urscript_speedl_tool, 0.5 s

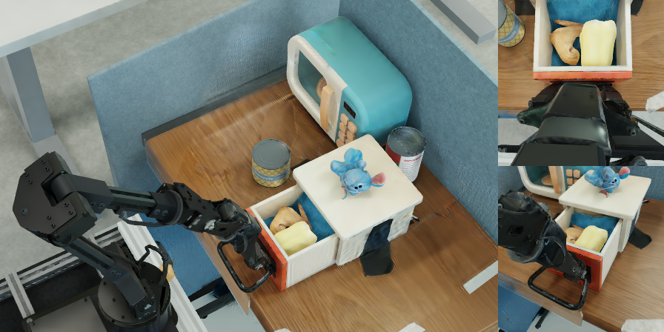R 2 1110 687, 34 90 27, 51 6 -86, 50. Camera 1175, 0 80 60, 100 0 0

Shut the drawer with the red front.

speedl(in_tool([0.120, 0.003, 0.072, 0.00, 0.05, 0.01]), a=5)
rq_move(0)
